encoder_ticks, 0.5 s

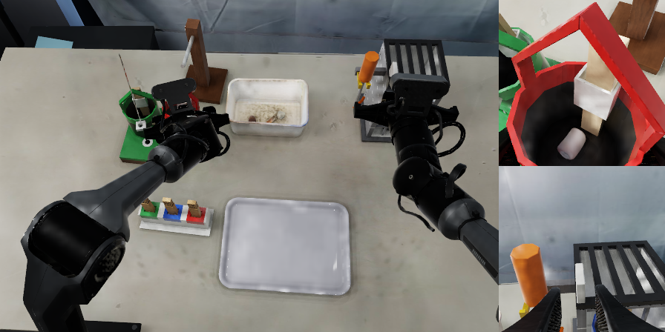R joints 19 92 -51 47 -27 -37, 462 -218 245, 97 -3 -26, -3 -100 1, 24. L joints -31 113 -77 50 47 -77, 456 188 115, 59 33 -73, 34 -93 -15, 74. Camera -3 4 850, 44 5 -90, 5 -100 -3
2260,3100,1466,2578,1744,1630,24,1697,3339,1169,2614,2584,1174,74

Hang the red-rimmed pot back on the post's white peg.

2260,3100,1466,2578,1744,1630,24,1703,3347,1142,2617,2600,1184,50
